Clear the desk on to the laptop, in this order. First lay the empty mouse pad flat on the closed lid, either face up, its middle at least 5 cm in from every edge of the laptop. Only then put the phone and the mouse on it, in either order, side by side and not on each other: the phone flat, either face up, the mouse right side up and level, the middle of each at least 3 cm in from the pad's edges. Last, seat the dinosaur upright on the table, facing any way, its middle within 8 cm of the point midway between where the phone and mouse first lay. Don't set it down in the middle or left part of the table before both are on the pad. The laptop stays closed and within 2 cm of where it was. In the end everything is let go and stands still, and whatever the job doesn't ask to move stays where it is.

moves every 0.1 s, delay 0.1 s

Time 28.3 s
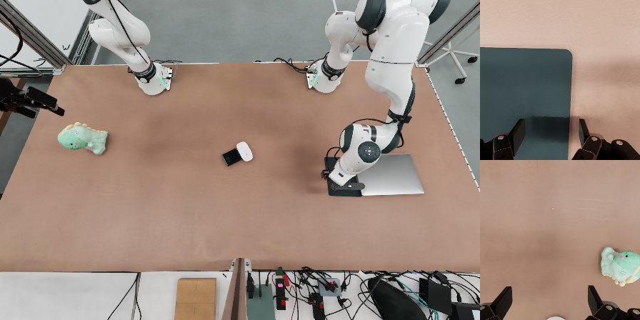C570 R361620331505600507400505497090e364568443 L616732312510599500401510501068e616590402

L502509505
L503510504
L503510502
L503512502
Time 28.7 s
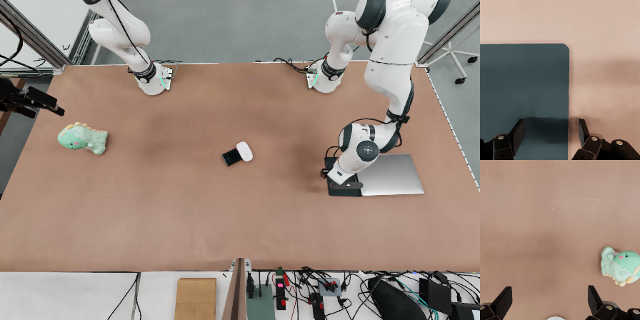C570 R361620331505600507400505497090e364568443 L616734313510600500401510503068e616590402

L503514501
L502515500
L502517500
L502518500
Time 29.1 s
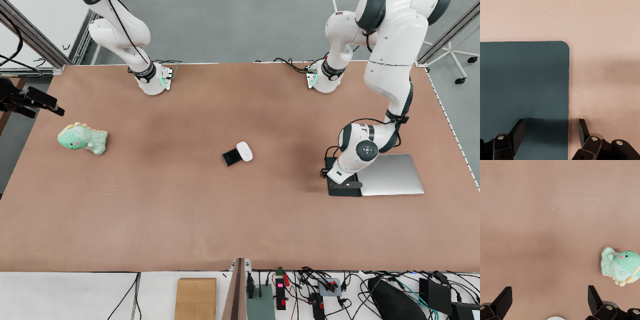C570 R361620331505600507400505497090e364568443 L616734313509600500400509503068e616590402

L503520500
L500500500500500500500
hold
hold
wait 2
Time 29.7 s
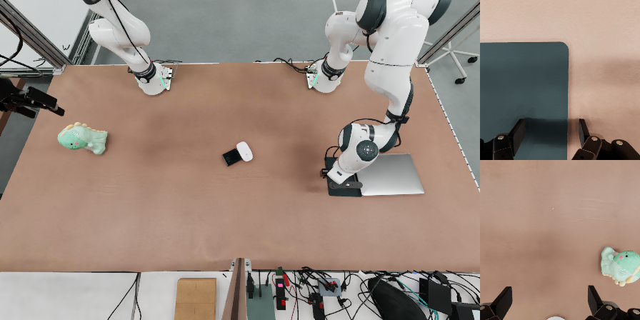C570 R361620331505600507400505497090e364568443 L616734313509600500400509503068e617590402

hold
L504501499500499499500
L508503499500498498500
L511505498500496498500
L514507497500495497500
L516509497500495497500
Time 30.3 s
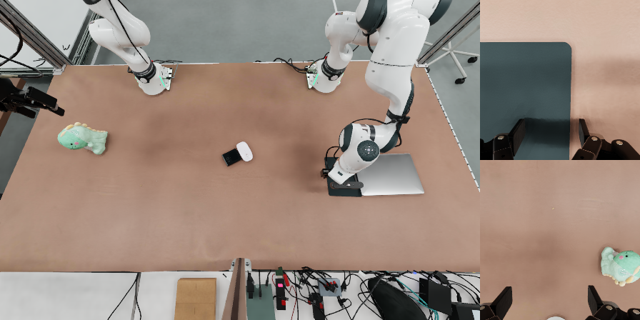C570 R361620331505600507400505497090e364568443 L617734313509600500400509501068e617590402

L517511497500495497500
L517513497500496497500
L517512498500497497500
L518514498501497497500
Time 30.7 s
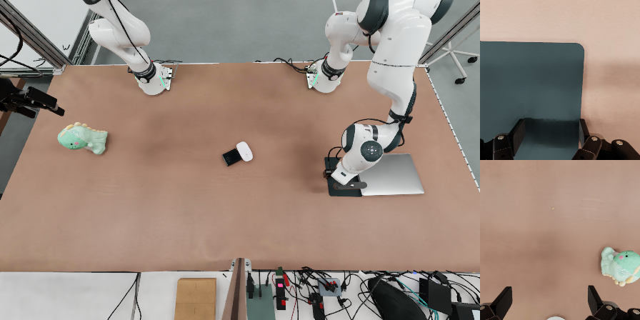C570 R361620331505600507400505497090e364568443 L620734313509600499400509499068e618590402

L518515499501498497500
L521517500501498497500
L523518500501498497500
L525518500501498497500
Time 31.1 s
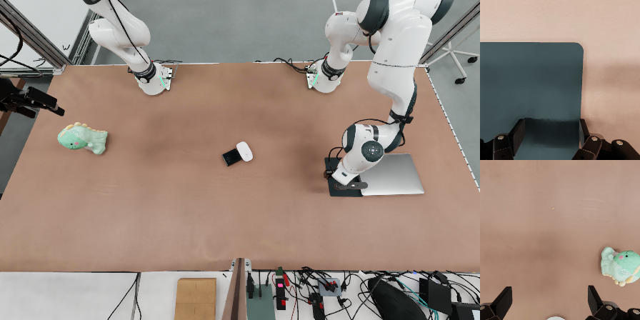C570 R361620331505600507400505497090e364568443 L620734312509600499400509499068e618591401

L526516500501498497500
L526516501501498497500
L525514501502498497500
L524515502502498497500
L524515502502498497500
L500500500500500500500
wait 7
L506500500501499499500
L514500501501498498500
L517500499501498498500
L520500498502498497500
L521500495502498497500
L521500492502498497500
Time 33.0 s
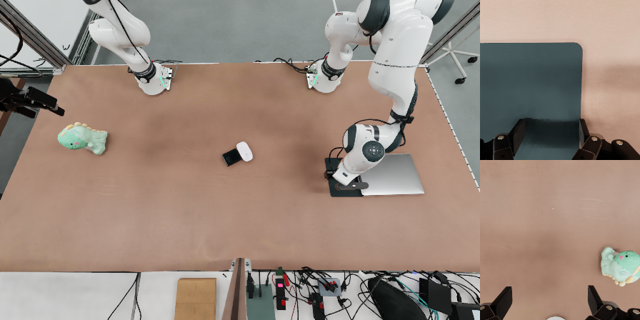C570 R361620331505600507400505497090e364568443 L621734312509600499400509498068e618591401

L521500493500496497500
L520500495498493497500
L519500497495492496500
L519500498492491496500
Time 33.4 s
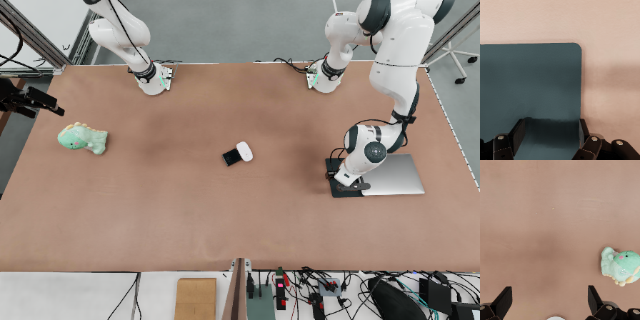C570 R361620331505600507400505497090e364568443 L622733311509600499401509496068e619590401

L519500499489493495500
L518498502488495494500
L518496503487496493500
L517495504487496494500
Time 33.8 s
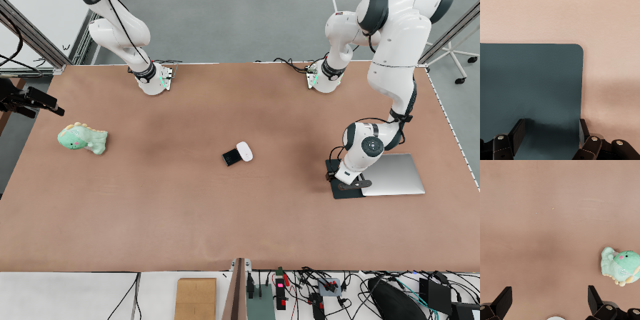C570 R361620331505600507400505497090e364568443 L622734309512599488401510489068e617590402

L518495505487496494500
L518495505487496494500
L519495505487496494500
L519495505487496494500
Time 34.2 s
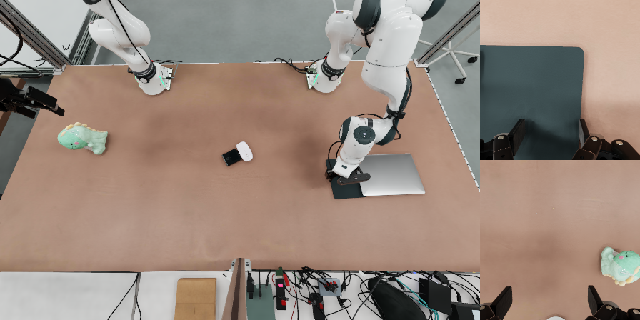C570 R361620331505600507400505497090e364568443 L623733309515596475402512486068e612589405

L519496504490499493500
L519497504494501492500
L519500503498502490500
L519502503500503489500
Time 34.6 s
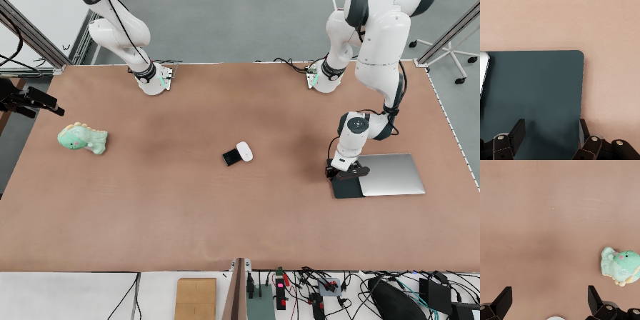C570 R361620331505600507400505497090e364568443 L623731309519592466402515486068e606588407

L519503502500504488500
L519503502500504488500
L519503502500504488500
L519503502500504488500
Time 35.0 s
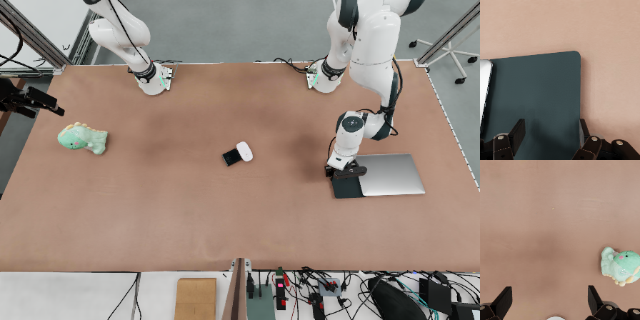C570 R361620331505600507400505497090e364568443 L623730309524590465403522492068e601589409

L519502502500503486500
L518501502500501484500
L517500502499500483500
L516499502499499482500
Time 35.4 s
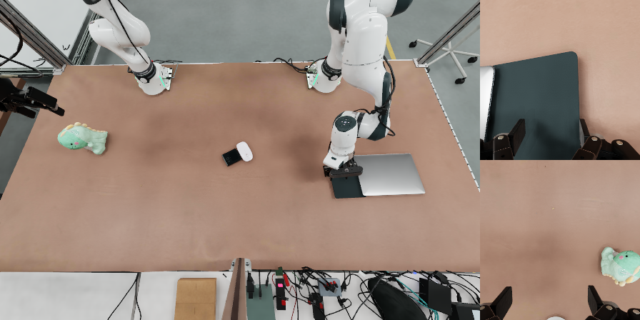C570 R361620331505600507400505497090e364568443 L623730309531588463405531495068e594592411

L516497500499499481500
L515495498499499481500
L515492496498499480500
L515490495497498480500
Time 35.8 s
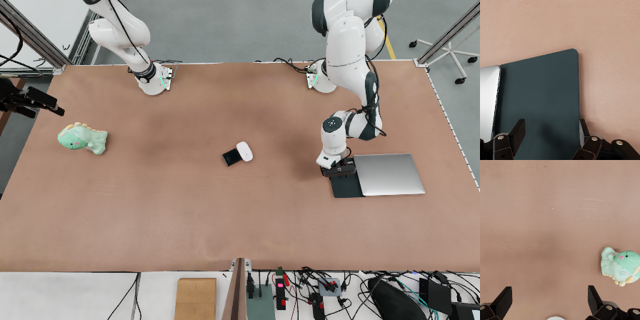C570 R361620331505600507400505497090e364568443 L623730311542583463410543496068e583597415

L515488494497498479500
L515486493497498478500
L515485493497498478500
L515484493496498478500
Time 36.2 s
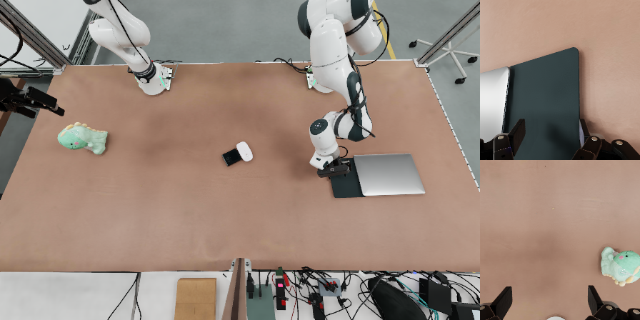C570 R361620331505600507400505497090e364568443 L623729312554576464417556495068e574602419

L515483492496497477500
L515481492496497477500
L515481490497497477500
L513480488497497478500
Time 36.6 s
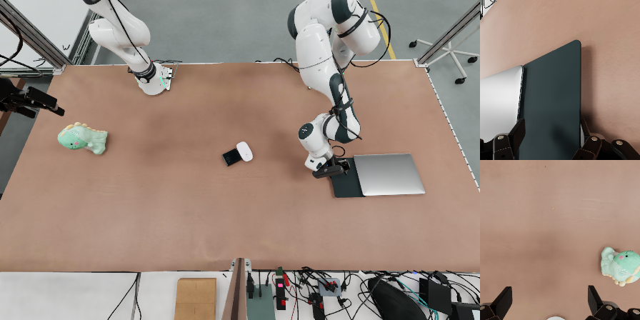C570 R361620331505600507400505497090e364568443 L625727313567566467428569493068e567608422

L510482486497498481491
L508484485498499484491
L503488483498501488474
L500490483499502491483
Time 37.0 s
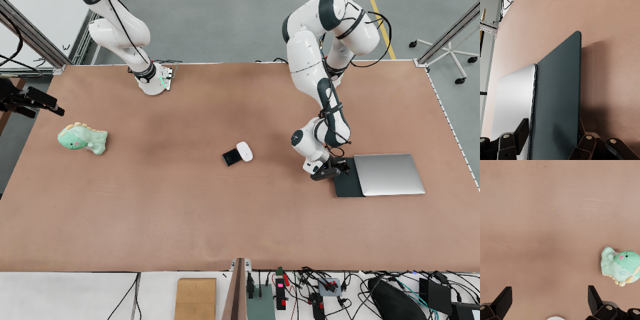C570 R361620331505600507400505497090e364568443 L628726313576558471438578493058e564614423

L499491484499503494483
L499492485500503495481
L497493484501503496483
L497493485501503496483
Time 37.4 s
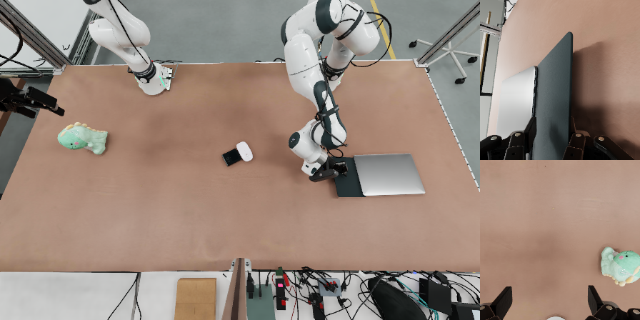C570 R361620331505600507400505497090e364568443 L627727312577556471440580495035e563616423

L497493485501502496479
L496494484501503496483
L496494484501503496483
L496496485500503498480
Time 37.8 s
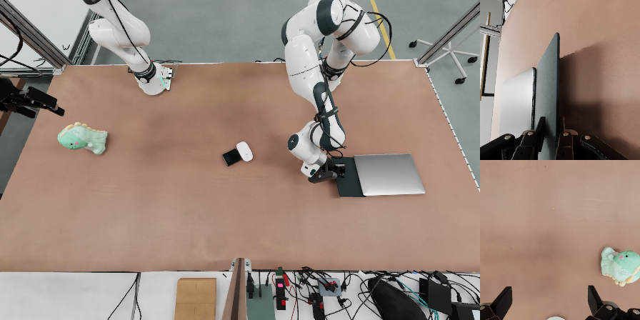C570 R361620331505600507400505497090e364568443 L627726311579555473442582497018e563616422

L495499485499503499482
L495500485498503500483
L494501485498503500484
L494501485498503501484
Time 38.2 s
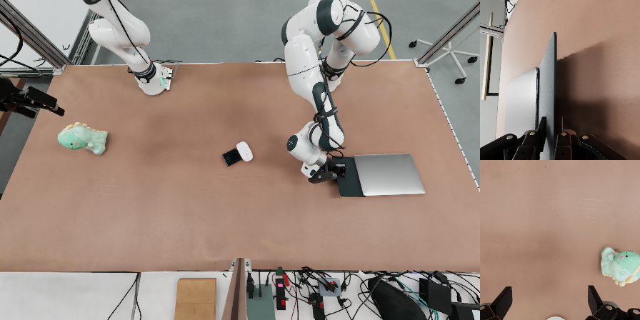C570 R361620331505600507400505497090e364568443 L627726311580554473443582498016e563616421

L494501485498503501490
L494502485498503501490
L494502485498503501490
L494502485498503501490
L494502485498503501490
L495502485498503501490
L496502485498503501490
L497502485498503501490
L500500500500500500490
hold
L500499500
L499499500
L498499500
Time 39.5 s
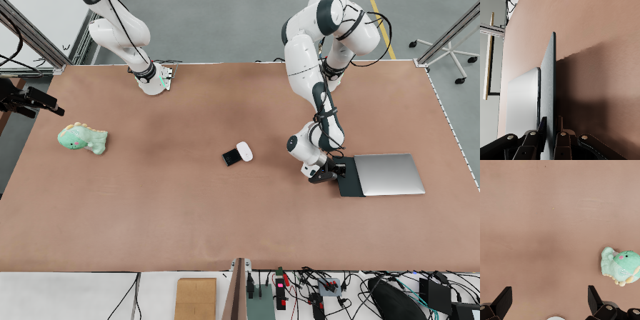C570 R361620331505600507400505497090e364568443 L627725311580554474444583498015e563616421

L498498500
L497498500
L497497500
L496497500
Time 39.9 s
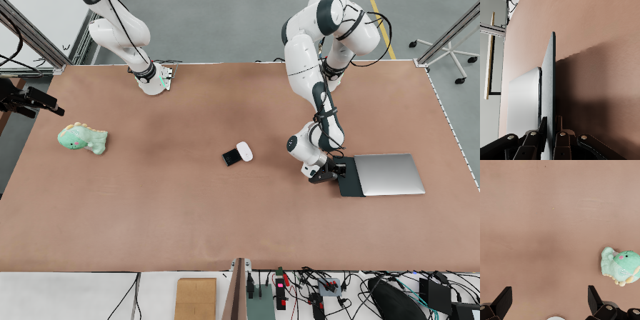C570 R361620331505600507400505497090e364568443 L628725311581553474444583498014e563616421

L495497500
L495496500
L494496500
L493496500
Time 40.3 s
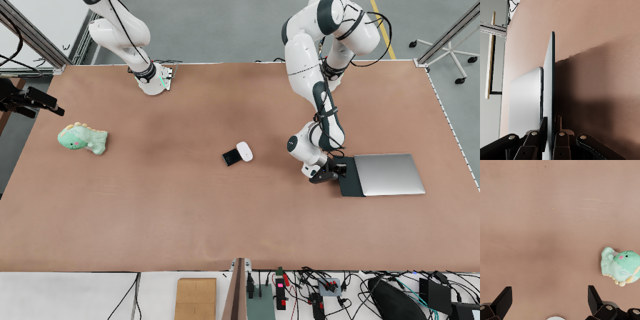C570 R361620331505600507400505497090e364568443 L628724311581553475445583498012e564616422

L493497500
L493498500
L492498500
L492499500
L492499500
L492499500
L492499500
L492499500
L492499500
L484494500
L477489500
L473475500
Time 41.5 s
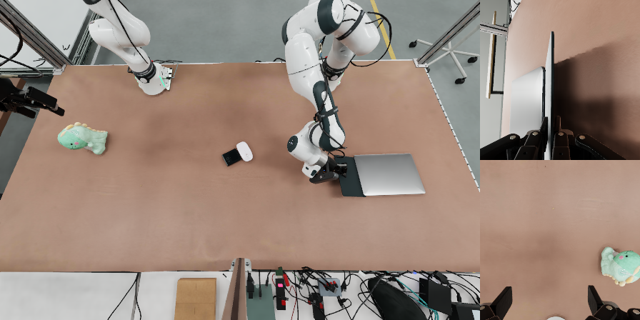C570 R361620331505600507400505497090e364568443 L629723312581552475445584498010e564615422

L468462500499502503490
L473449500499502504492
L481439499498503505500
L511444500499502503500
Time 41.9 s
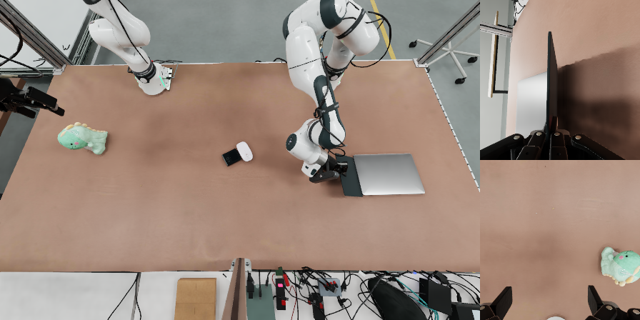C570 R361620331505600507400505497090e364568443 L624714311581553475444583498004e565610424

L539455501
L558475502499502501496
L564489500499503501496
L564497497499504501496
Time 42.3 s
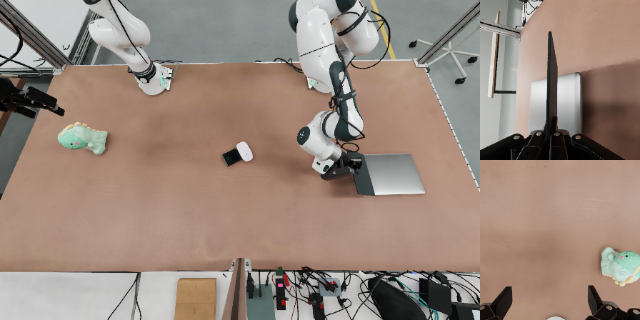C570 R361620331505600507400505497090e364568443 L639704311580554475443582497004e570603425

L562498495498504501496
L558498492498504500496
L556498491498503499496
L542504490498503498496
